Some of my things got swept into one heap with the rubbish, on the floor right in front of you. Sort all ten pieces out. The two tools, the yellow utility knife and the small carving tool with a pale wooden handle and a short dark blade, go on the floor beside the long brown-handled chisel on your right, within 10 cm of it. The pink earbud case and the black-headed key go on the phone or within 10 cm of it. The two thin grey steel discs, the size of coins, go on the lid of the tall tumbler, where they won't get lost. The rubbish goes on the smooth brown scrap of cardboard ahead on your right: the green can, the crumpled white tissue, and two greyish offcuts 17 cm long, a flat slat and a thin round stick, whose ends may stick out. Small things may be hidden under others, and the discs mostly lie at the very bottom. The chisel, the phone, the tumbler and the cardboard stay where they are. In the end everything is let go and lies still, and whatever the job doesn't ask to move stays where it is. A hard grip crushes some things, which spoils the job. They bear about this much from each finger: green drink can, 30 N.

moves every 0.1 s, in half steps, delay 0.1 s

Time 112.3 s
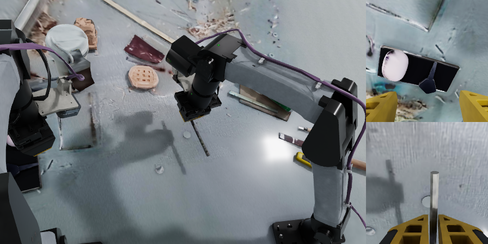C559 R543660344500600501591499541005 L454644315504600504560501420055

R502496502
hold
hold
R522498513501490494496
R543496524503480490496
R581492546508460483496
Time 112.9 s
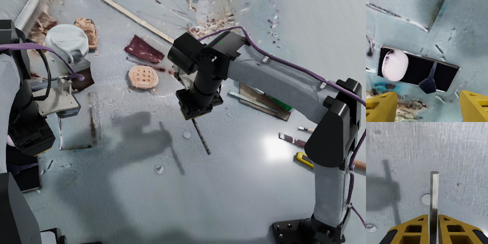C559 R545660345502600501591498542005 L454644315504600504560501420055

R607488559515442476496
R632488567520428471496 L529502498500498500486
R639490576524418469496 L555506496500496500486
R638492586530410472496 L602512492500492500493
R630492597534406474496 L629518486500486500500
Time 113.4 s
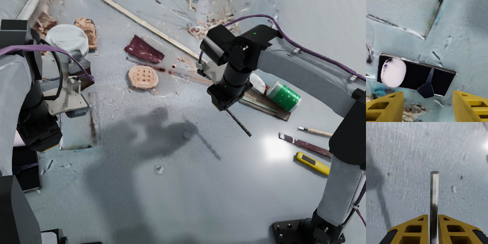C559 R572656358514598514569480570005 L462644316504600503557500418042

R610504598535412481496 L650522480500480500500
R589514601534420485496 L654522483504472499500
R552544592528438490496 L655524489506468499500
R525564584523454495496 L656530493504464499500
R500576573518468499496 L658534500502464498500
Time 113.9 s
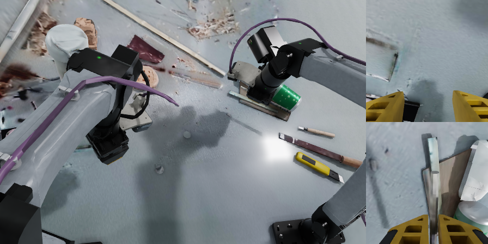C559 R594658372515594532536465587005 L495648311503600501558499419042

R493586564512480500496 L662528510506464497500
R489586549506486499496 L641530518511466493500
R493582535502492500496 L617542516511470491500
R496570526502494500496 L569554516509476493500
R495564523502494500496 L540558518507482493500
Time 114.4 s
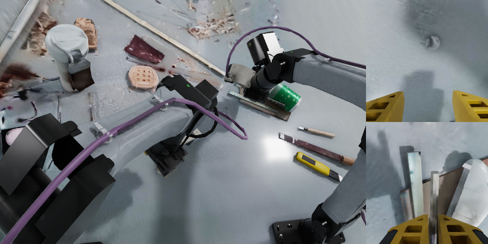C559 R593665379513592537530461587005 L519655309500600501566501425042

R496558518 L522540519507488491500
R495554509 L511530512505492495500
R495548505498496500514 L505522507503494496500
R495546503496496499509 L501518504
R497546504496496499506 L502518502
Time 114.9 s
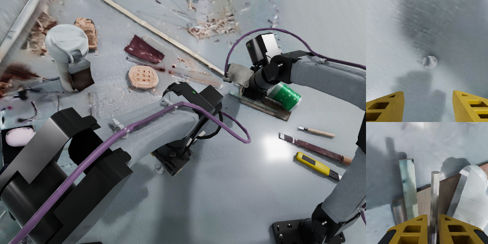C559 R593667381512591539529459586015 L523659311502600504571501429042

R498546502 L500516502
R498546502 L500518500
R496546501 L500518500
R496546501 L500516500
R496546501 L500516500
R495530495 L500518500
R491512489 L500516500
R488472472 L500516500
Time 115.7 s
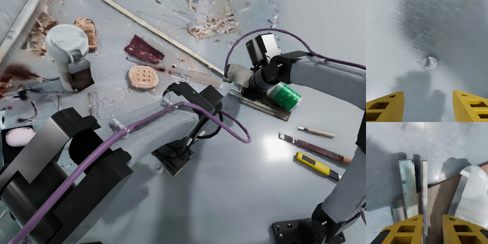C559 R593668381512591539529459587014 L523659312502600504571501430042

R484436457 L500518500
R494394441494504503500 L500516500
R503358432495512507500 L500516500
R536354426488528511540 L500516500
R563372412478540513540 L500518500
